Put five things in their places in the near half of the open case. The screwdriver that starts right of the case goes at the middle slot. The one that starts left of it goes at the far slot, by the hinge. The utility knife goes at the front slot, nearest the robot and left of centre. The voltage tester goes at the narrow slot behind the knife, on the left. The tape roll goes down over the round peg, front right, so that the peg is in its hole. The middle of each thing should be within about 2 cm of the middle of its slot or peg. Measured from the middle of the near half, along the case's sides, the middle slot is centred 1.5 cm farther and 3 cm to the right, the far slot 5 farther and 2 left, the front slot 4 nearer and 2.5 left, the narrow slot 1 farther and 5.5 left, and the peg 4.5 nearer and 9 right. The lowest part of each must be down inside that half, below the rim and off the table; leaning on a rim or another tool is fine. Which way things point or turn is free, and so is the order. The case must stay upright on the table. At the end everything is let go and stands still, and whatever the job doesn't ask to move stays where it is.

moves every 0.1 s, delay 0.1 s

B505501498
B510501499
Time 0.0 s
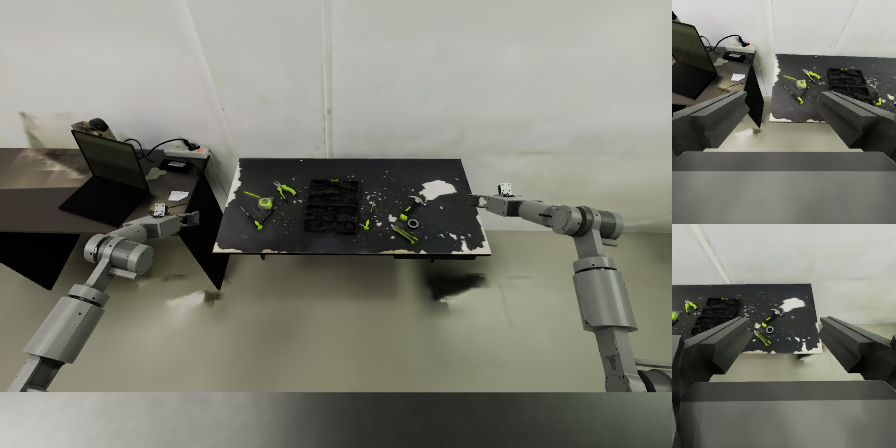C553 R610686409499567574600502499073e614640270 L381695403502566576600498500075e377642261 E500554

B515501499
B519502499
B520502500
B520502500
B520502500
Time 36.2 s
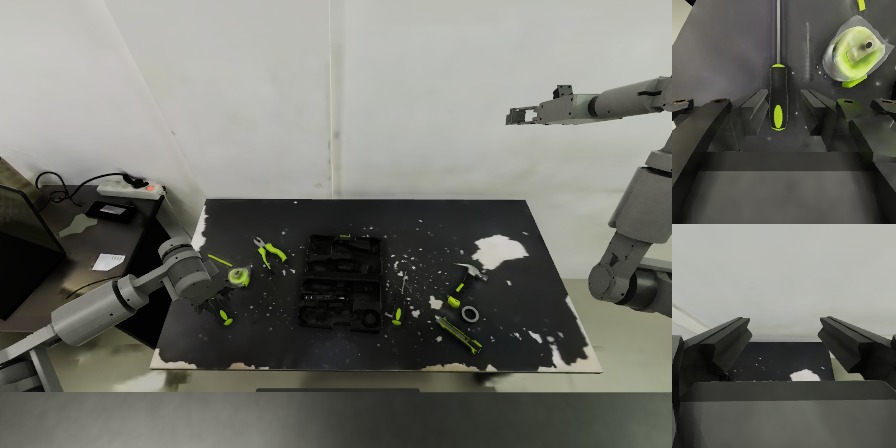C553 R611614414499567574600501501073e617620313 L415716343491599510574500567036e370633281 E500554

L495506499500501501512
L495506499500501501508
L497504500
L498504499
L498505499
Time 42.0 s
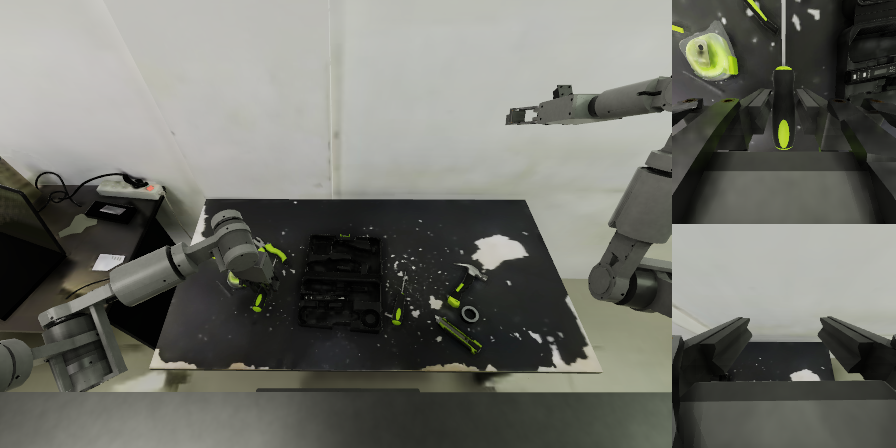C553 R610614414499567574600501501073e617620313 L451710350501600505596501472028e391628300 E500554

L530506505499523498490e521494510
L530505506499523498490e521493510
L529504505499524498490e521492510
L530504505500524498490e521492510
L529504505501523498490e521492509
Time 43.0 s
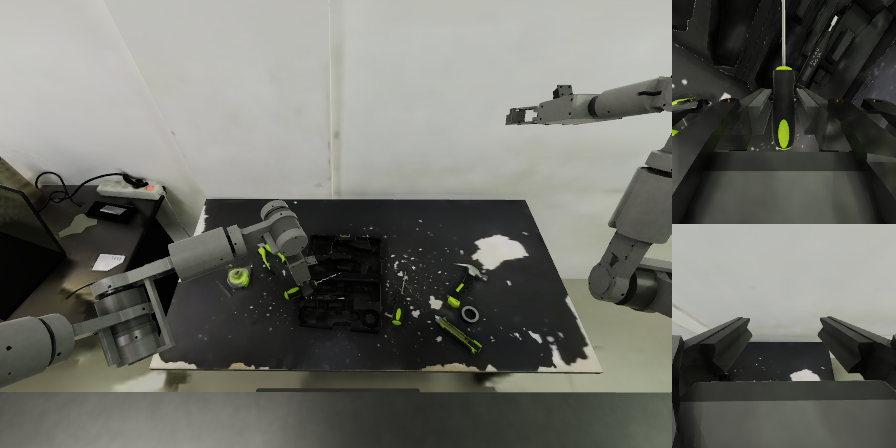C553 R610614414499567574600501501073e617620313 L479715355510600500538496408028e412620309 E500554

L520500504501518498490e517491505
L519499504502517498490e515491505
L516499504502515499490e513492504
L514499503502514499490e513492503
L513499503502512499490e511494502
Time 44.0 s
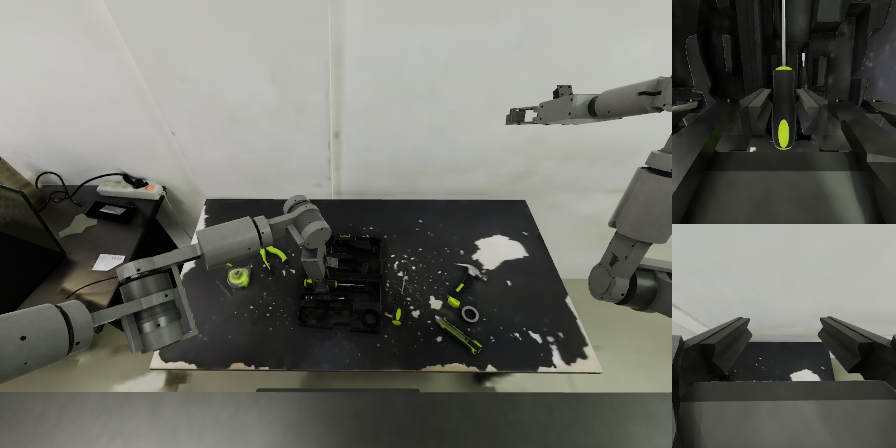C553 R610614414499567574600501501073e617620313 L492715358513599499494499400028e422614312 E500554

hold
hold
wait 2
L500501501
L500502501
L500503501
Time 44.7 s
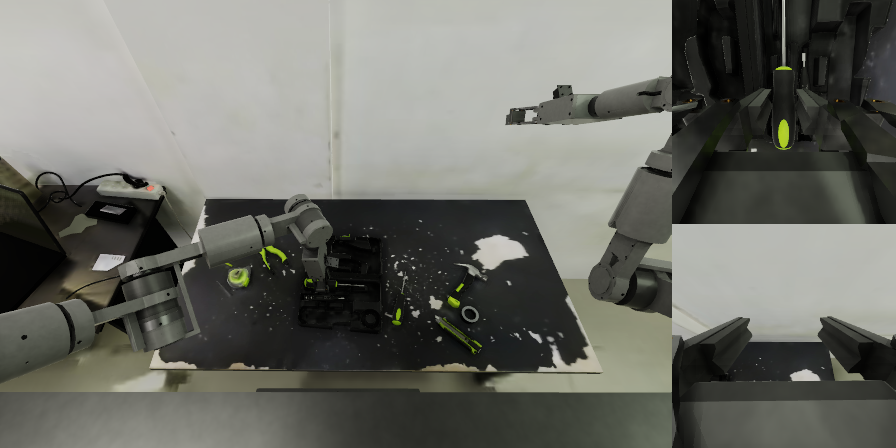C553 R610614414499567574600501501073e617620313 L492716359513599499494499400028e423613313 E500554

L500503502
L500503502e497495507
L501502501e496495508
L500502501
L499503501
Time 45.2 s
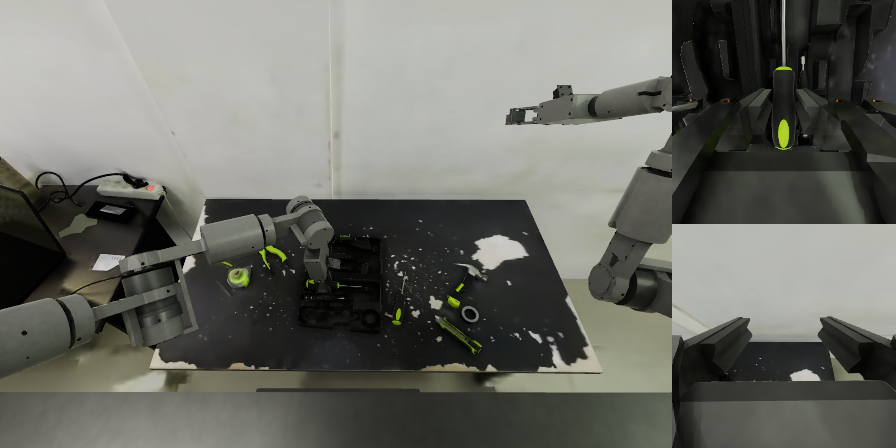C553 R610614414499567574600501501073e617620313 L493717358514599498493499400028e424612315 E500554

L500504501
L500504501
L500503501e497496505
Le496496506
L500502501
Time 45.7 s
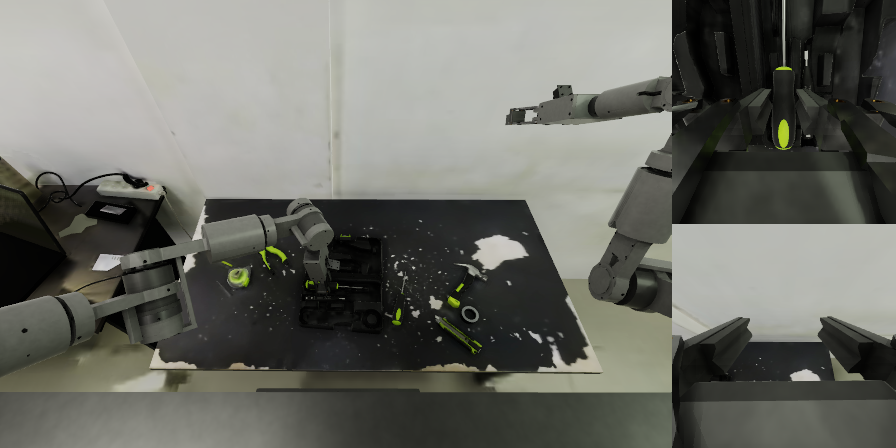C553 R610614414499567574600501501073e617620313 L493719358514599498493499400028e424611315 E500554

L499503501
L499503500
L500503500
L500504500
L500502500e497496505
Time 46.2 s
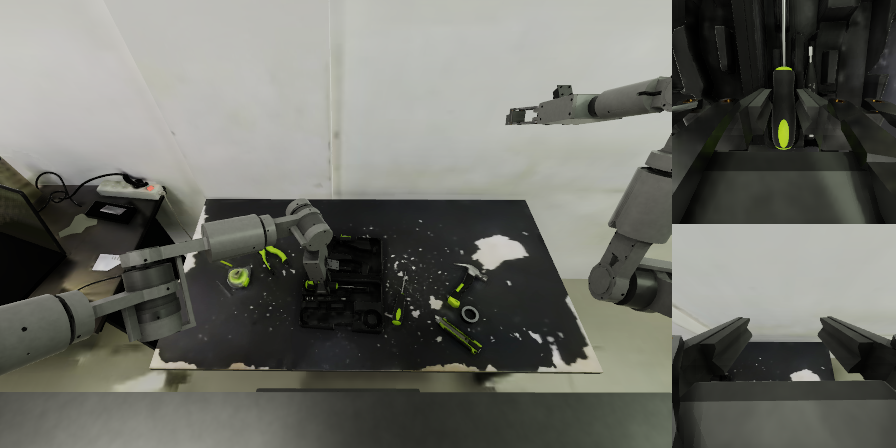C553 R610614414499567574600501501073e617620313 L492720359514599498494499400028e424610316 E500554

L500502500e497495506
L501503501
L500504501
L500500500
L500500500
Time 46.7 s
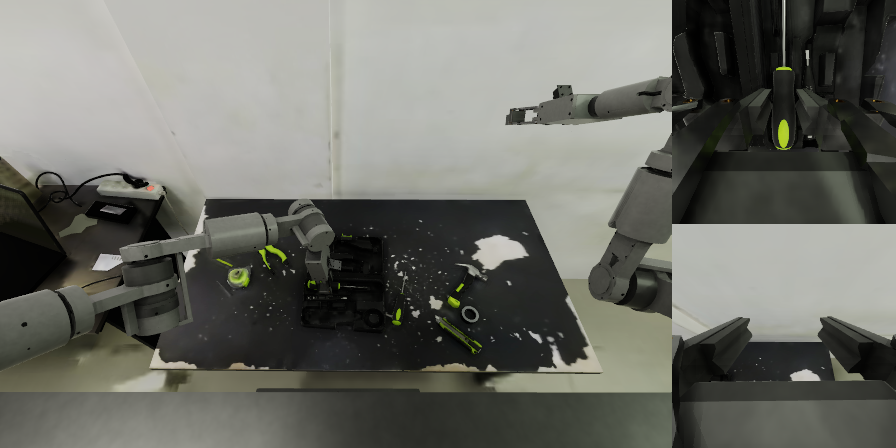C553 R610614414499567574600501501073e617620313 L493720359514599499493500400028e424609317 E500554

L502497499
hold
L499500501500500500514
L499500501500500500510
L500500501500500500509
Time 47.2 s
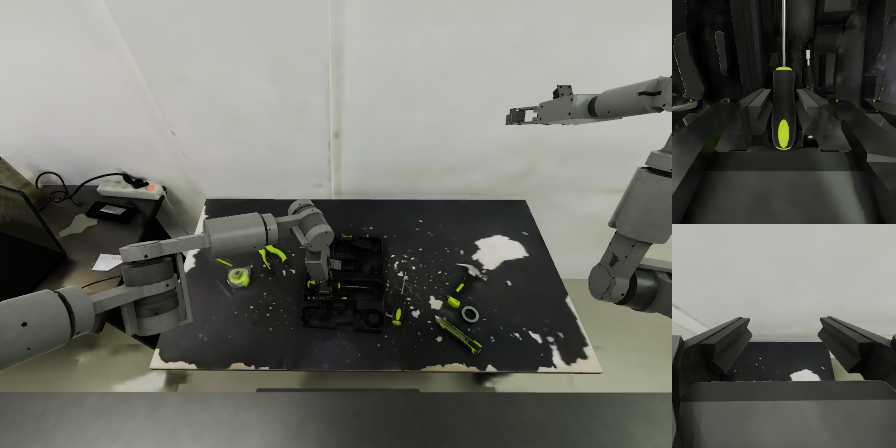C553 R610614414499567574600501501073e617620313 L494720359514599499493500400035e424609317 E500554

hold
hold
hold
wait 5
L500476500
L500453500
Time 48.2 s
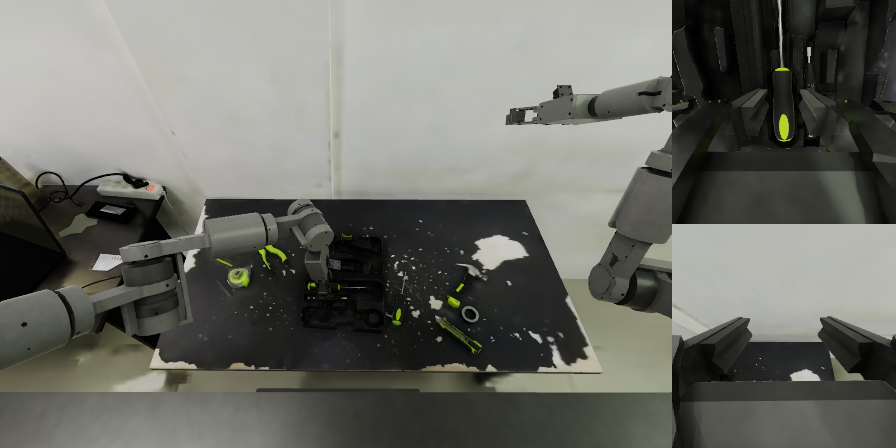C553 R610614414499567574600501501073e617620313 L494717357514599498493499400036e420609319 E500554

L479456502
L460465502
L451469502
L452470502
L453469501
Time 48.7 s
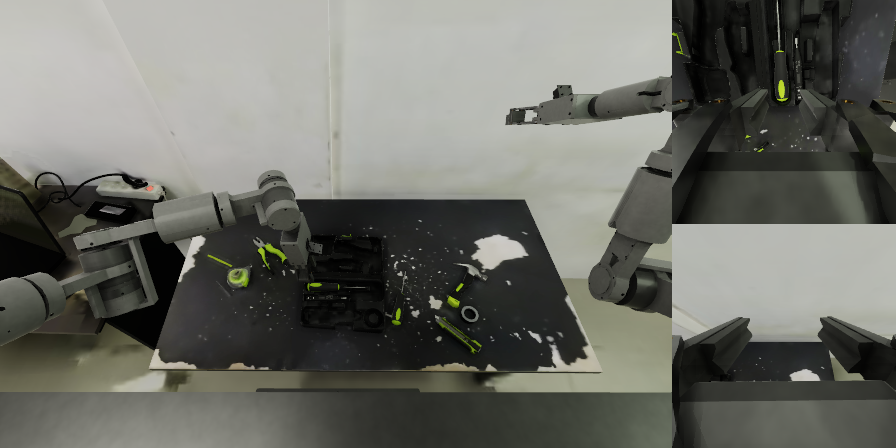C553 R610614414499567574600501501073e617620313 L477695359514599499492500400036e399609325 E500554

L454469500
L454468500
L454468501
L455468501
L455469501
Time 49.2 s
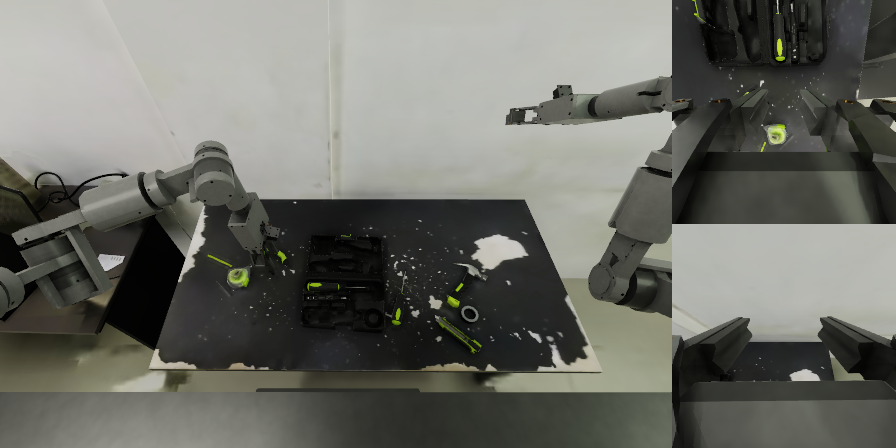C553 R610614414499567574600501501073e617620313 L453678359514599499493500400036e378607326 E500554

L473482501
L492495500
hold
hold
hold
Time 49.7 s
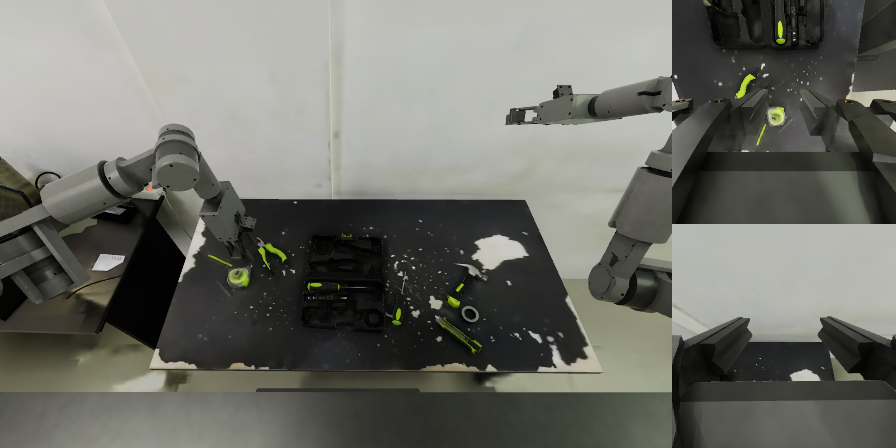C553 R610614414499567574600501501073e616621311 L445673360514599499494500400036e370604326 E500554

R496506499499500501500e499501498
R484523496495501503500e495505494
R469544492491502504500e490509489
R456564485487502505500e486513483
R445582474483503506500e482515478
R438593462481504506500e480517473
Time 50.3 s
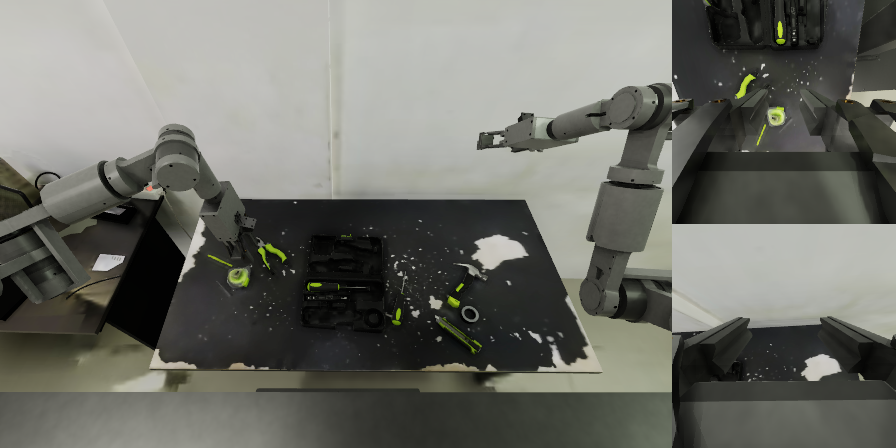C553 R592641408495579561599510495073e611626305 L445673360514599499494500400036e370604326 E500554

R437597451481505505500e480517470
R437599438480506503500e479516468
R442594429481507500500e478513468
R446588422482507498500e479512468
R454577421484506497500e481509469
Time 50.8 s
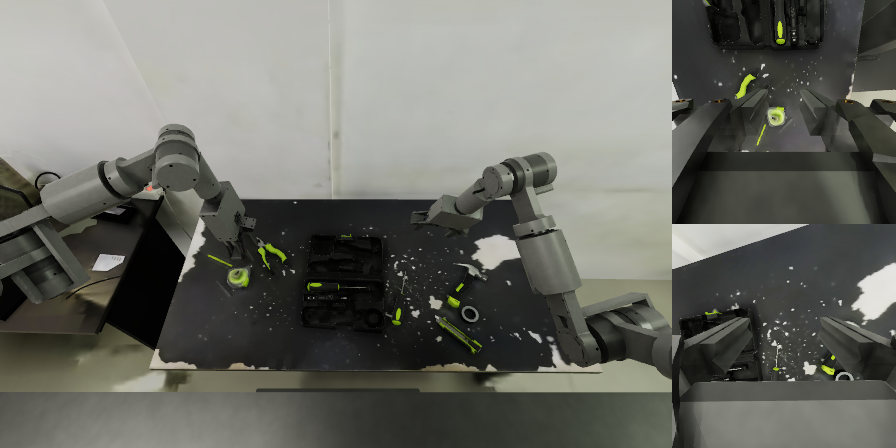C553 R560692374497596529597510477073e601633290 L445673360514599499494500400036e370604326 E500554

R464564426487505497500e484507471
R473550436491504497500e488506475
R481535451494503497500e491504482
R489520471496501498500e494501490
R496507490e497500497
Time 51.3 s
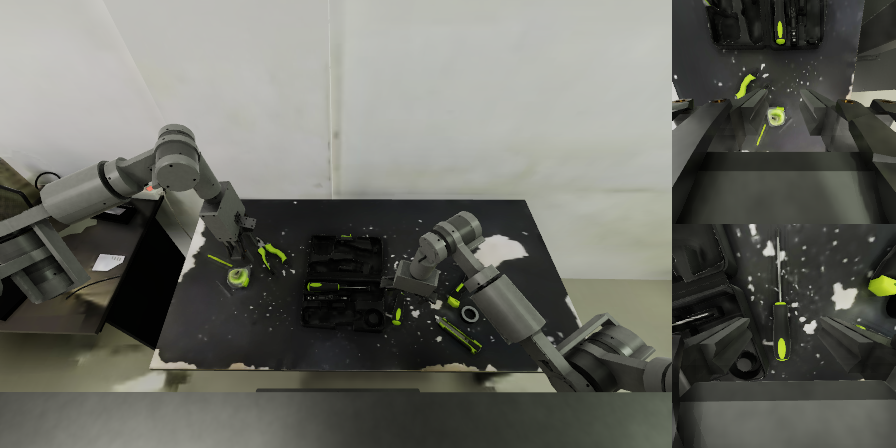C553 R547716344504599513595500470073e595636279 L445673360514599499494500400036e370604326 E500554

hold
hold
hold
hold
R499503501500499500475
R499506503500499500475
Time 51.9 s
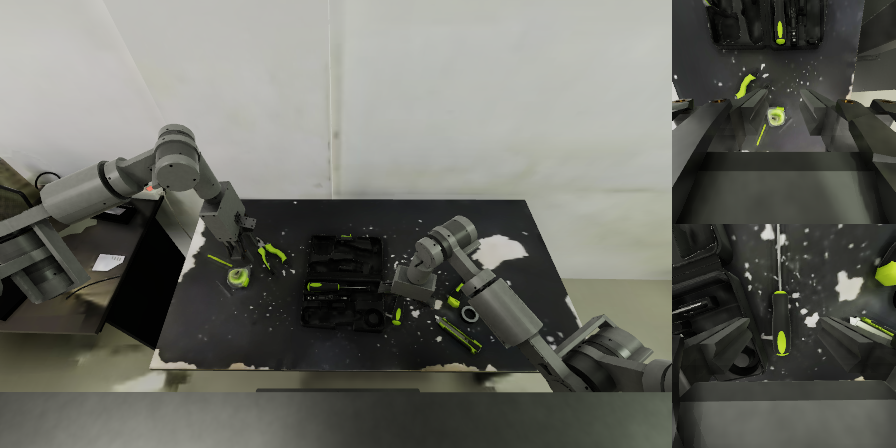C553 R547717344504599513595500470067e594636278 L445673360514599499494500400036e370604326 E500554

R499507503500499500482
R499506502
R499505501
R499505501500499500500e506500506
R499505501e507500507
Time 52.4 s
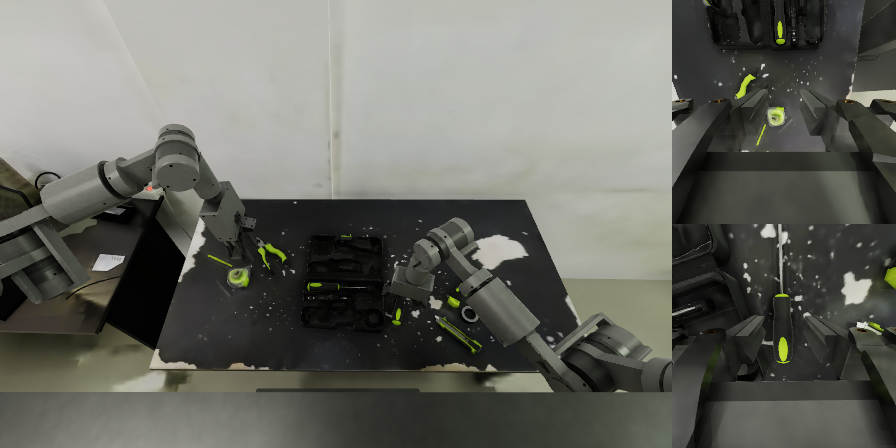C553 R547720345504599513596500471046e594636279 L445673360514599499494500400036e370604326 E500554

R500504501
R500503501
R500503500
R500503500
R500503500
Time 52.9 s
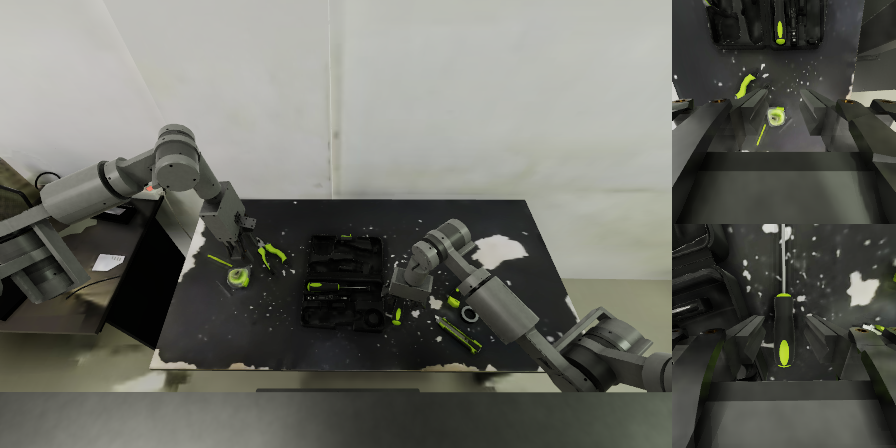C553 R547722346504599513596500472046e596636280 L445673360514599499494500400036e370604326 E500554

R501503500
R500503500
R500503500e505500504
R500503500e506500504
R500503501
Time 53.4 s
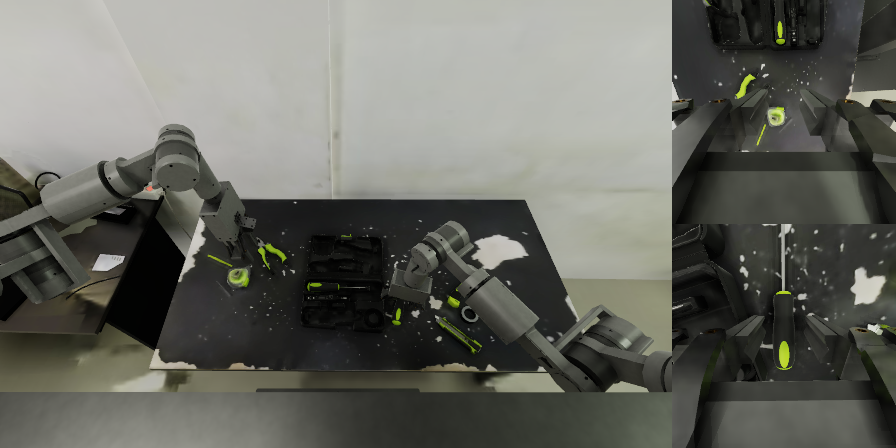C553 R547724346504599513596500472046e597636281 L445673360514599499494500400036e370604326 E500554

R500503500
R500503500
R500502500
hold
hold
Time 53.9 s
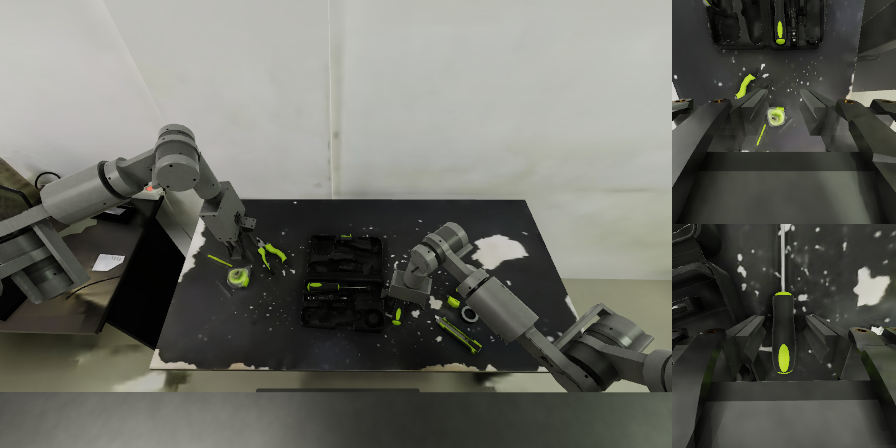C553 R547725346504599513596500472046e597636281 L445673360514599499494500400036e370604326 E500554

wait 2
R500500500500500500460
R500500500500500500460
R500500500500500500464
R500500500500500500473
R500500500500499500473
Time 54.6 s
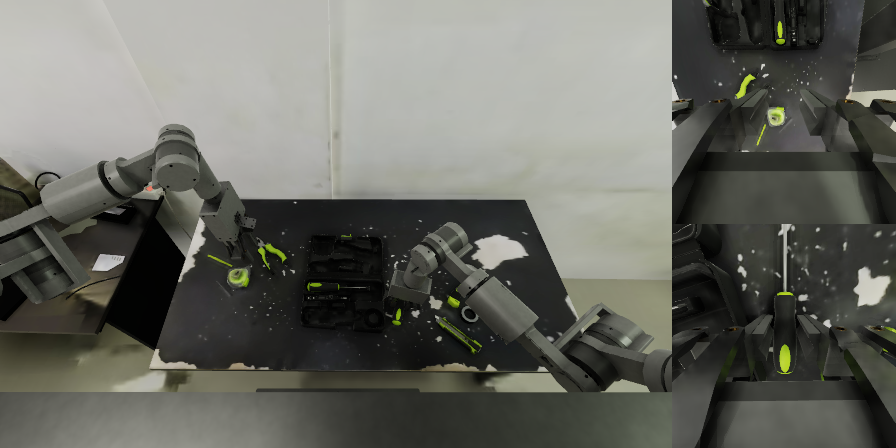C553 R547725346504599513596500472028e597636282 L445673360514599499494500400036e370604326 E500554

R500500500500499500473
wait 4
R500477500
R501454500
R491463502500492500490
R481477505500484500490
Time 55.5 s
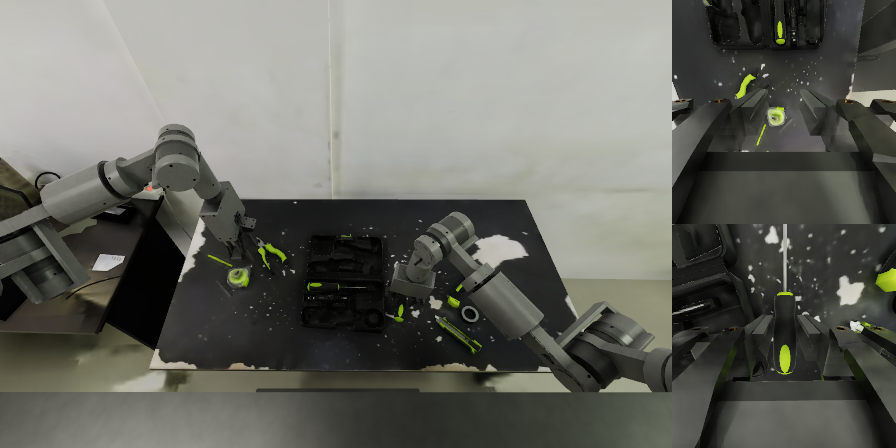C553 R545712346503599514597500477028e597635284 L446673360514599499494500400036e370604326 E500554

R477481506500482500490
R477481507500482500490
R487490504500490500490
R496497502
hold
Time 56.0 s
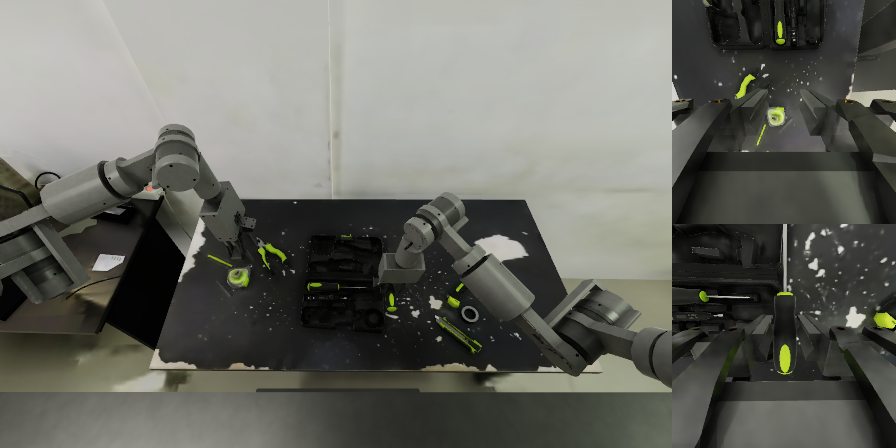C553 R537706349500599514600500500028e594633290 L445673360514599499494500400036e370604326 E500554

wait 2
R500500500500499500490e501500499
R499500500500496500490e501500500
R496501501500493500490e500499502
R494503501499489500490e498498503
R493504501499486500490e497498504
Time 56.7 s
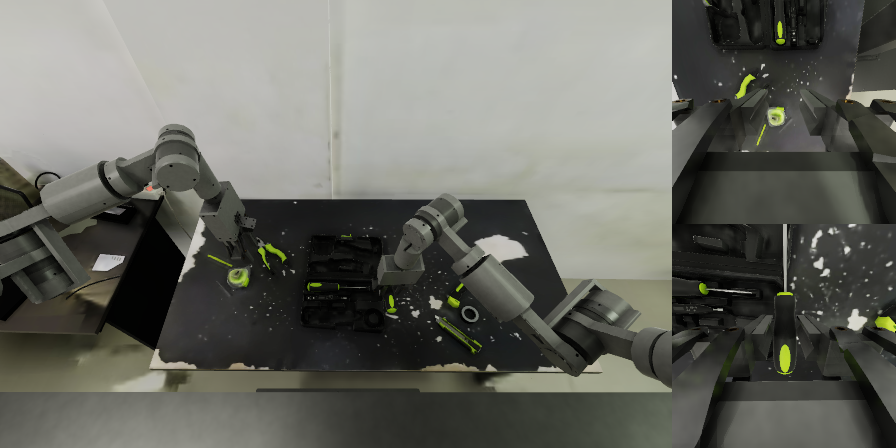C553 R536707348499599513599500511028e594633291 L445673360514599499494500400036e370604326 E500554

R492503502499484499490e497497505
R490504502499482499490e495496507
R488504503499480500490e495496507
R489505503498478500490e495496507
R488505503499477500490e495495508
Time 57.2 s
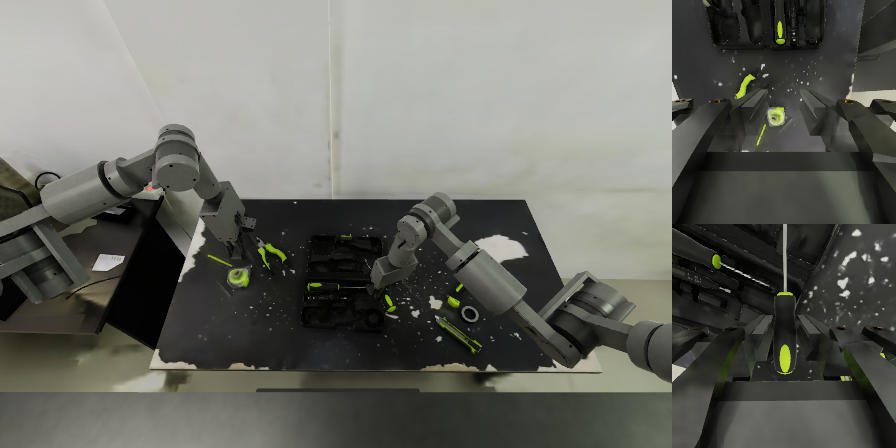C553 R531709349496599509589499546028e592631294 L446673360514599499494500400036e370604326 E500554

R487504502499476500490e496495508
R488504503499476501490e495495508
R488504503500476501490e495495507
R488504503500476501490e495495508
R488504503500476501490e494494508
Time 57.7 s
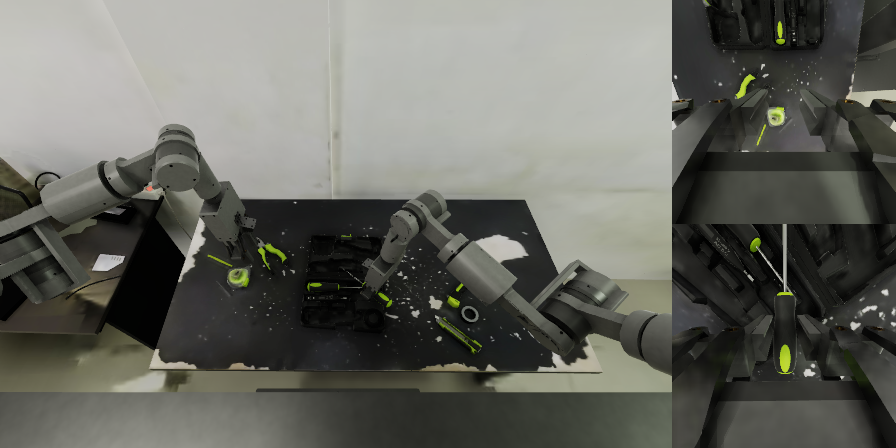C553 R524712351491599505558501581028e589629298 L446673360514599499494500400036e370604326 E500554

R489503503500478501490e494495508
R490503503500479501490e495495507
R490503503501480501490e496495507
R491502503501483501490e497496506
R493502503500485501490e497496505
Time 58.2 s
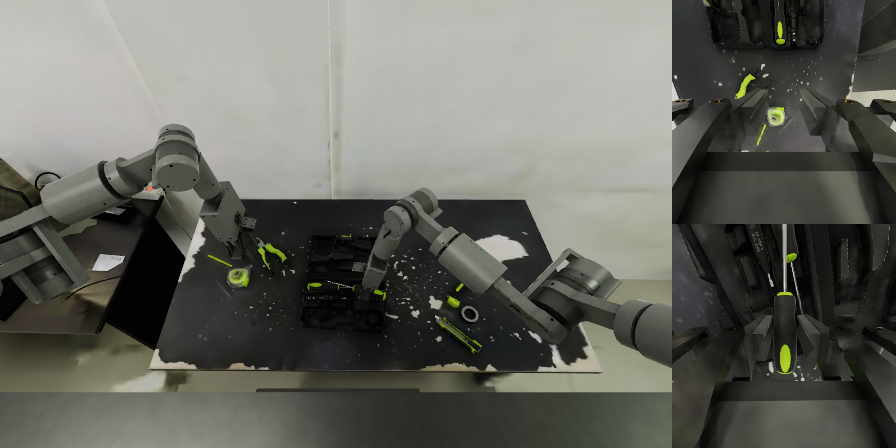C553 R519714352488599502522501597028e587626301 L446673360514599499494500400036e370604326 E500554

R494502502501486502490e497497504
R495501502501489501490e499498502
R497501501500493501490e498498503
R499500501500496501490e499499501
Re499499500
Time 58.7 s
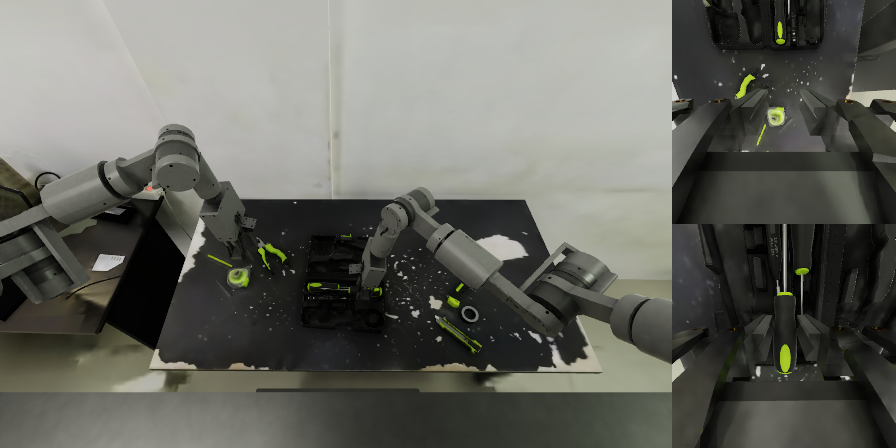C553 R517715353486599500504500600028e586625303 L446673360514599499494500400036e370604326 E500554

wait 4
R501501500
R502503500500498500490
R501503500
R502503500500499499490
R502503500
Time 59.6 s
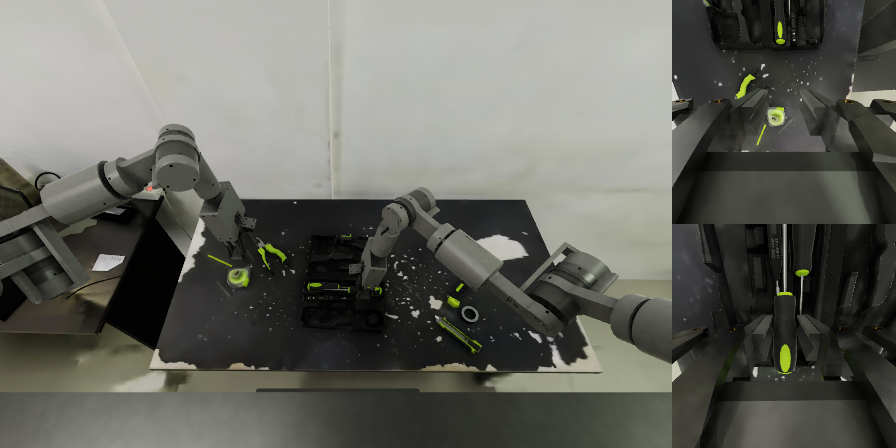C553 R517716353486599500502500600028e586625303 L446673360514599499494500400036e370604326 E500554

R501502500500498500490
R501502499
R501503500
R501503500
R500503500
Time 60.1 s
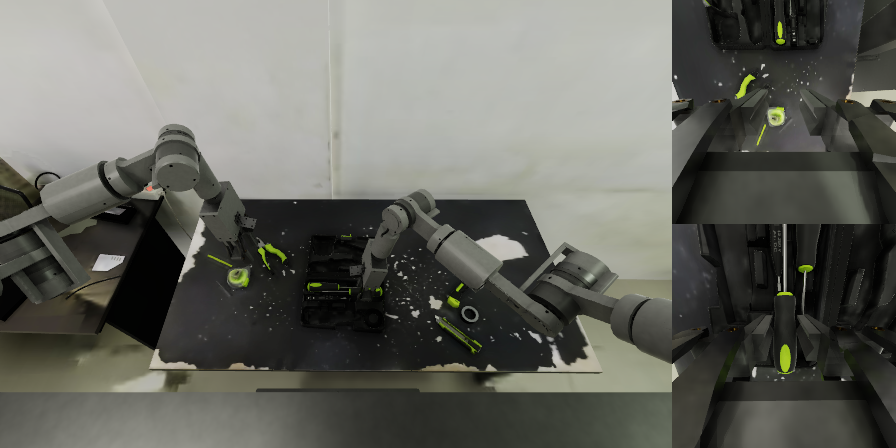C553 R517717353486599500501500600028e586625303 L446673360514599499494500400036e370604326 E500554

R500503500e504499504
R500502500e505499504
hold
hold
hold
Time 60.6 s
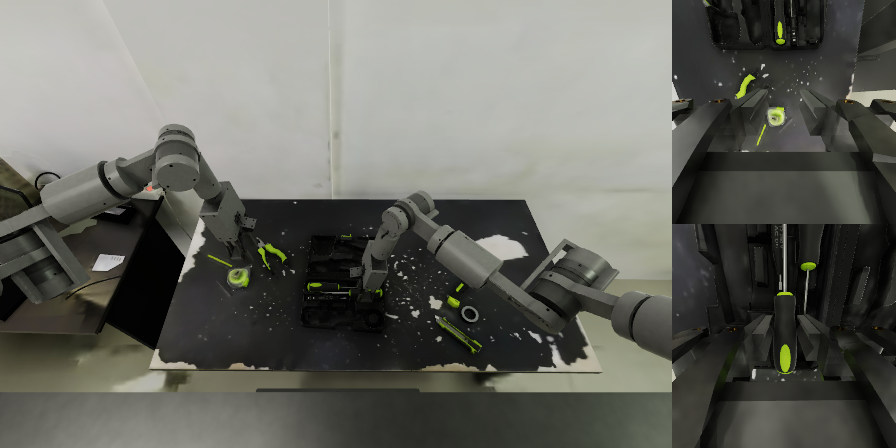C553 R518718352486599500500500600028e587625304 L446673360514599499494500400036e370604326 E500554

hold
R500501500
R501503500500501500490
R501504499500502500490
R500502499
R500502500
R500503500
R500504500
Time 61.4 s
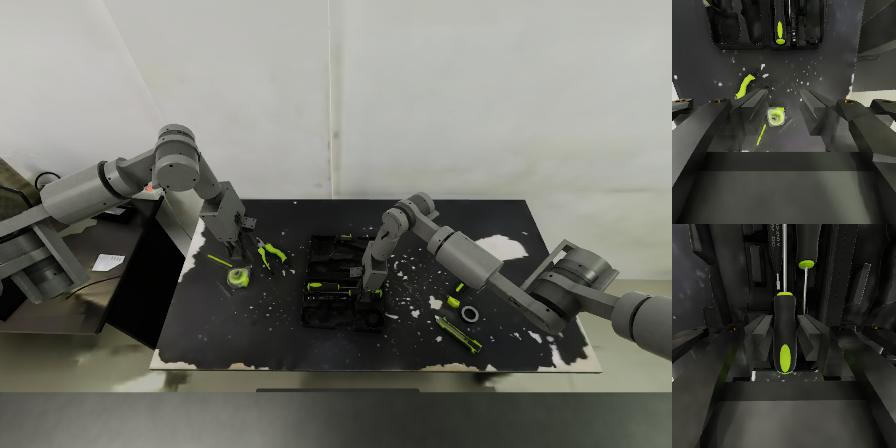C553 R518719353486599500502500600028e587625304 L446673360514599499494500400036e370604326 E500554

R500503500
R500502500
R500503500
R500504500
R500500500
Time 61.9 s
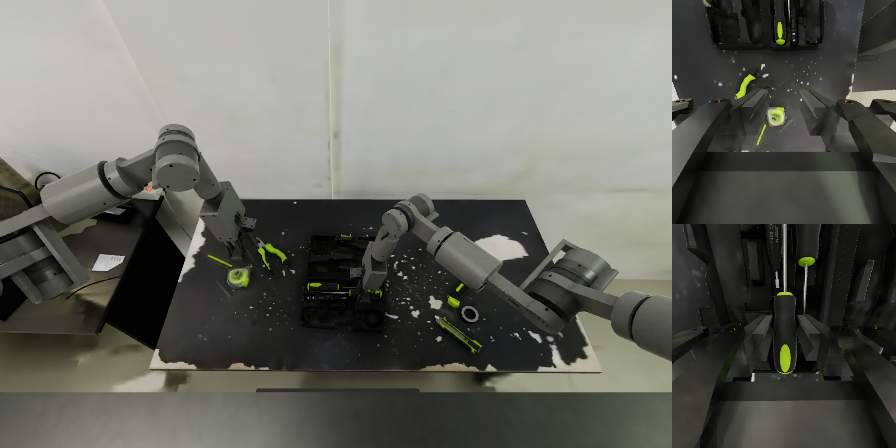C553 R517720353486599500503500600028e587625304 L446673360514599499493500400036e370604326 E500554

R500500500
hold
R500500499
R501499499
R501498500
hold
